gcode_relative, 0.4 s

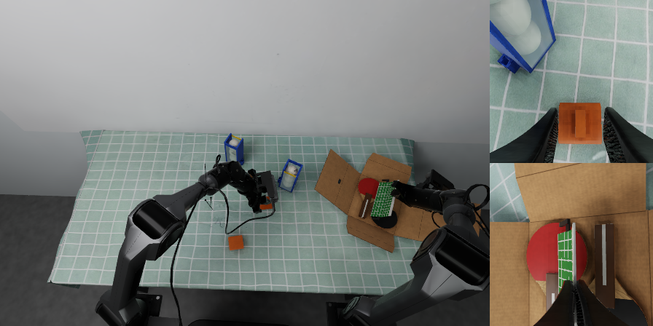R 364 -485 90, 49 18 -85, -38 -84 -39, 2. L 354 -67 60, 8 -57 -82, -99 -14 0, 35. Camera -7 -4 911, 50 1 -87, 3 -100 0

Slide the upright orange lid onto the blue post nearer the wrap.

T1 G91 G1 X1.6 Y-5.0 Z-21.9 A-1.9 B0.8 C-1.0 S0.0
T2 G91 G1 X0.8 Y-1.0 Z-26.9 A-0.4 B-0.1 C-0.5 S34.7
